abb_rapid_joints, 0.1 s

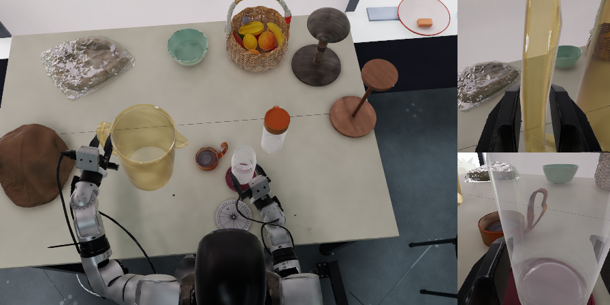R joints -10 -2 7 8 0 -9 18, 345 -37 55, 88 48 -1, 48 -88 -1, 63. L joints -20 49 26 -5 -37 32 -26, 381 313 219, 99 -14 -9, -15 -98 -11, 21. Camera -3 -5 1077, 36 1 -93, -2 -100 -1
T_ROB_R: MoveAbsJ [-10.4,-2.0,7.2,7.5,0.4,-8.8,17.6], vmax, fine, tool0;
T_ROB_R: g_MoveTo 63.4;
T_ROB_L: MoveAbsJ [-20.1,49.2,26.2,-4.9,-37.2,32.2,-25.9], vmax, fine, tool0;
T_ROB_L: g_MoveTo 21.1;

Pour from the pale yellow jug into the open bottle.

T_ROB_R: g_MoveTo 22.7;
T_ROB_L: MoveAbsJ [-21.9,50.4,22.1,-23.9,-36.2,41.0,-14.2], vmax, fine, tool0;
T_ROB_L: g_MoveTo 0.0;
